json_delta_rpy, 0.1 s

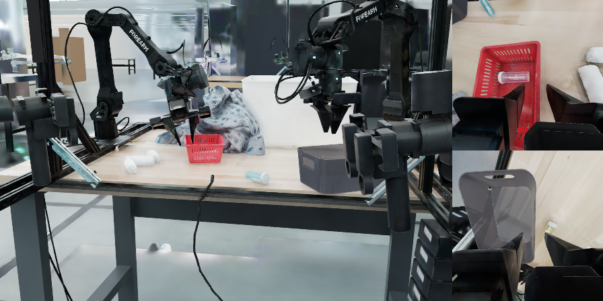R -223 -236 125, -10 -4 -99, 88 46 -11, 32. L -99 164 53, -43 -31 -85, -25 94 -22, 33. Camera -1329 -149 316, 96 15 -22, 16 -99 0

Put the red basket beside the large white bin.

{"left": {"position": {"x": 0.0, "y": 0.5, "z": -1.1}, "grip": 0.36}}
